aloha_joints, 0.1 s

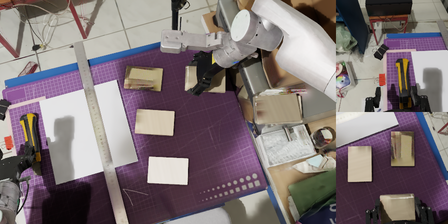R joints 85 43 -98 -78 45 37 49, 504 -149 99, 12 40 -91, 96 -29 0, 65. L joints 13 16 -12 -130 -27 68 9, 424 308 89, 77 3 -64, 4 -100 -1, 58. Camera 164 -1 961, 29 -7 -95, -24 -97 0
[0.231, 0.285, -0.217, -2.261, -0.479, 1.185, 0.152, 0.83, 1.490, 0.752, -1.710, -1.367, 0.784, 0.650, 0.862, 0.93]

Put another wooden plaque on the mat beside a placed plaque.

[0.231, 0.285, -0.217, -2.261, -0.479, 1.185, 0.152, 0.85, 1.432, 0.608, -1.718, -1.144, 0.761, 0.572, 0.879, 0.76]
